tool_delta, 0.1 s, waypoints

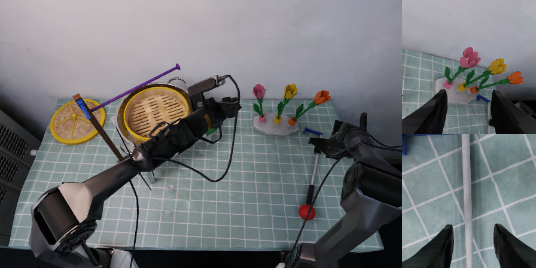R 449 805 383, 9 97 20, 91 0 -41, 35. L 75 539 409, 56 43 71, 73 -65 -19, 39. Camera 849, 0 87 50, 100 0 0

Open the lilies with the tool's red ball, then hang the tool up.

R498495519501500499501 L500500500500500500501
